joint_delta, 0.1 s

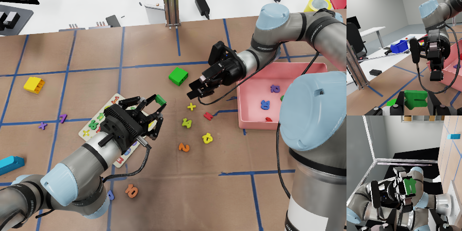R joints 86 -43 70 -14 -35 -102, 512 -52 244, -50 85 13, -4 13 -99, 43. L joints -97 -102 -143 44 59 26, 472 45 262, 73 -60 -31, -68 -70 -24, 33. Camera 186 -21 808, 41 4 -91, -4 -100 -6

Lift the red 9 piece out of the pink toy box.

R435367612171421858499 L594649516147480832467
